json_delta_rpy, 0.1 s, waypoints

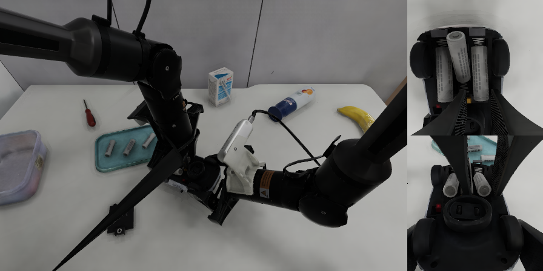R 242 -23 68, 45 75 -49, 88 -48 8, 80. L 277 14 87, 1 -16 -99, 88 -48 9, 22. Camera 3 -15 465, 66 -2 -75, -2 -100 1

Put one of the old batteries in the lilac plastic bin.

{"right": {"position": {"x": -0.3, "y": 0.2, "z": 0.0}, "rotation": {"roll": -0.2, "pitch": -0.1, "yaw": -0.3}, "grip": 0.39}, "left": {"position": {"x": 3.9, "y": 1.7, "z": -6.0}, "rotation": {"roll": 0.5, "pitch": 0.2, "yaw": 0.8}, "grip": 0.20}}
